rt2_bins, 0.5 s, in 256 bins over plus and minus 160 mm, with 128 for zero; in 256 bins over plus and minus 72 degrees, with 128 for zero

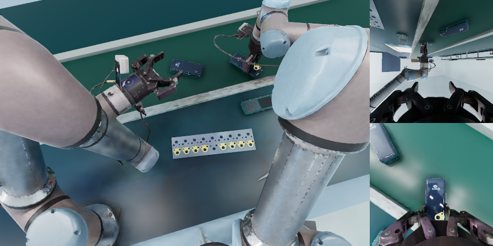R 658 -206 16, -1 1 -100, 80 -60 -1, 58. L 478 85 244, 69 -72 0, 72 69 -1, 88. Camera 74 -1 748, 39 6 -92, 8 -100 -3

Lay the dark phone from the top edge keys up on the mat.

0 107 164 161 160 127 149 191 128 128 128 128 128 128 0
